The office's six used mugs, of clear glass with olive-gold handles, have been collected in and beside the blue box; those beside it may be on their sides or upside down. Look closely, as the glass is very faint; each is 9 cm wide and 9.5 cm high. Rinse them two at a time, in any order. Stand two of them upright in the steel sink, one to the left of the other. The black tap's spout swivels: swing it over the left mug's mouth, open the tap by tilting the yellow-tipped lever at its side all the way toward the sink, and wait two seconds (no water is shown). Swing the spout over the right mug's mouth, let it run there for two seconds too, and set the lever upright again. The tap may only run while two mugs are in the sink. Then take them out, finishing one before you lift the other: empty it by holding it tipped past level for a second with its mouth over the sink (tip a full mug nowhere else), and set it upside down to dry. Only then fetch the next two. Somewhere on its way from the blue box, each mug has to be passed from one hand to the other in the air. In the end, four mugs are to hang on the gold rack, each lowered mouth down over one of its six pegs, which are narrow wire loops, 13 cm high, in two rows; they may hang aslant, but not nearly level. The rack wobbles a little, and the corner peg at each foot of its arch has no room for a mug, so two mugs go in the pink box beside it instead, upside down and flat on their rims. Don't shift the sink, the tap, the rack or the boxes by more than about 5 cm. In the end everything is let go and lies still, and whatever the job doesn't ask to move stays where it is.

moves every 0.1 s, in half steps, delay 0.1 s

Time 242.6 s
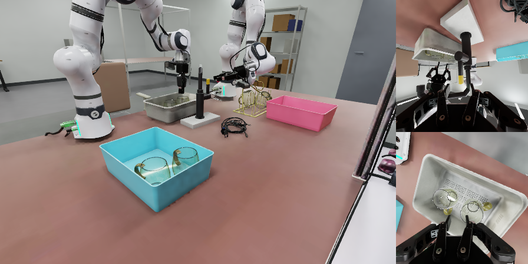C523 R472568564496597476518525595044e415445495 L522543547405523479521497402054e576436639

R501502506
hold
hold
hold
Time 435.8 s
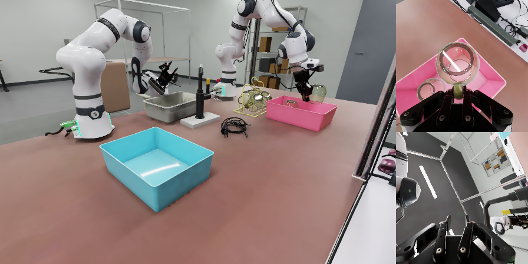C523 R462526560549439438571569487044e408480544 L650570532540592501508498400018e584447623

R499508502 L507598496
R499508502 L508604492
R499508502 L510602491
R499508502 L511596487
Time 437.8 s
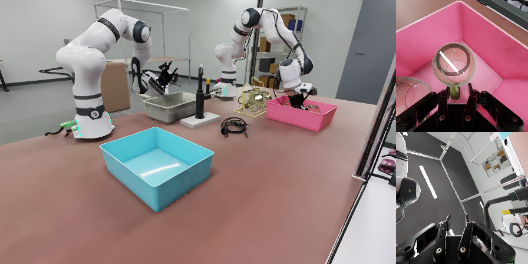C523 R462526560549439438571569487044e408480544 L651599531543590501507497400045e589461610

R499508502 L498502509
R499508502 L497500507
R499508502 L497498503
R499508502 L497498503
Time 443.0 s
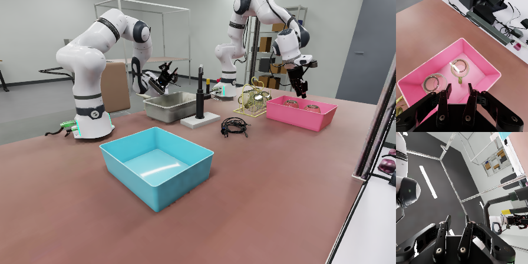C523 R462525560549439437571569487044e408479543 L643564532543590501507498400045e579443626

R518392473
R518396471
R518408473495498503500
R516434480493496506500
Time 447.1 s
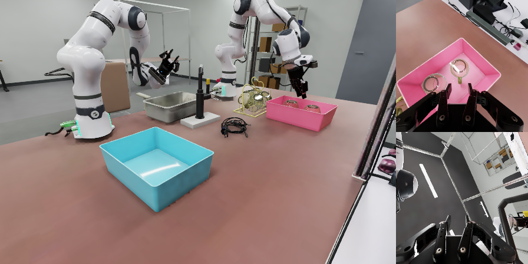C523 R465509556549439438570570486044e406466536 L643564532543590501507498400045e579443626

hold
hold
hold
hold
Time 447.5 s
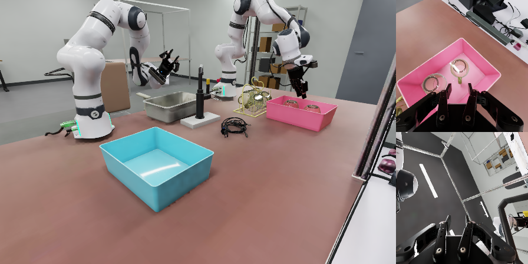C523 R465509556549439438570570486044e406466536 L643564532543590501507498400045e579443626

done
